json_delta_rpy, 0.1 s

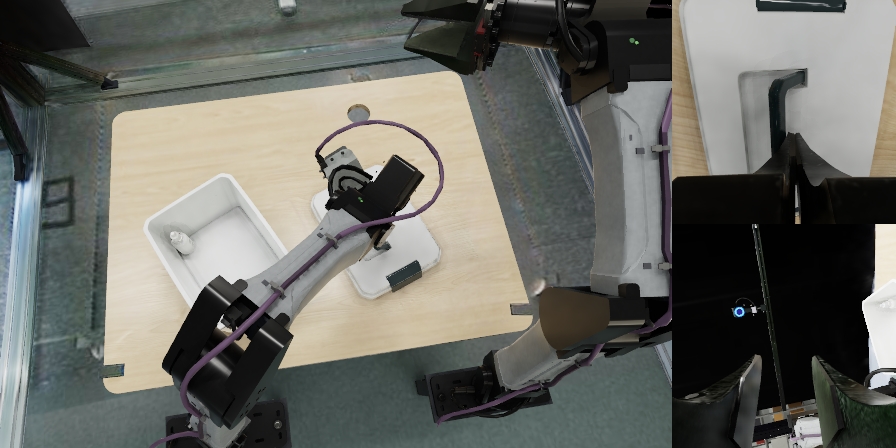R 411 -112 446, 52 83 -21, -14 -16 -98, 42. L 326 -66 68, 52 -2 -85, 34 -91 23, 0. Camera 50 35 826, 34 -5 -94, -15 -99 0

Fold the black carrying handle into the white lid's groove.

{"left": {"position": {"x": -1.0, "y": 2.8, "z": -2.7}, "rotation": {"roll": -0.1, "pitch": 0.1, "yaw": 0.1}}}
